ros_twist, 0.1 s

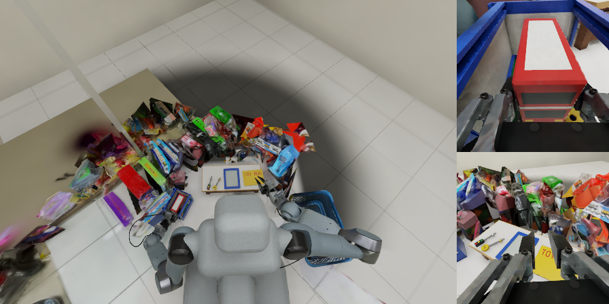R 403 -155 365, 80 47 -37, 50 -86 0, 20. L 317 391 81, 84 -39 -38, -43 -90 -1, 50. Camera -85 35 1647, 47 -1 -88, -3 -100 -1

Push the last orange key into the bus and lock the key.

right_twist: {linear: {x: 0.000, y: 0.000, z: 0.000}, angular: {x: 0.00, y: 0.00, z: 0.00}}
right_gripper: {position: 0.021}
left_twist: {linear: {x: -0.003, y: 0.003, z: 0.000}, angular: {x: 0.00, y: 0.00, z: 0.00}}
left_gripper: {position: 0.009}
